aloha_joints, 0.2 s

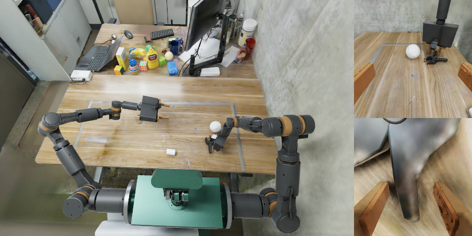R joints 42 95 95 99 0 33 -52, 366 -239 18, 0 1 -100, 86 -51 -1, 38. L joints -34 58 52 -103 -43 -41 -55, 475 76 213, 1 -97 -26, -100 0 -1, 72. Camera -95 -14 1099, 51 3 -86, 4 -100 -2
[-0.598, 1.005, 0.905, -1.791, -0.746, -0.721, -0.962, 1.00, 0.739, 1.656, 1.664, 1.727, -0.003, 0.577, -0.909, 0.52]

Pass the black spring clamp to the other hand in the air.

[-0.598, 1.005, 0.905, -1.791, -0.746, -0.721, -0.962, 1.00, 0.732, 1.660, 1.663, 1.726, -0.003, 0.571, -0.909, 0.48]
